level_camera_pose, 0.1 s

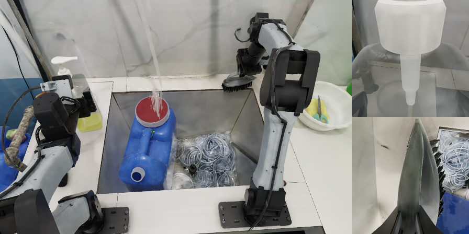R 255 638 631, -7 97 24, 16 25 -96, 14. L -316 535 445, -19 27 95, 98 -1 20, 85. Camera 721, 0 83 55, 100 0 0
R564659408493597524516525404014 L421634361481527595598499520085

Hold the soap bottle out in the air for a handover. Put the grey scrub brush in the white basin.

R565638405506594533502533405000 L427616363494520598600499507044
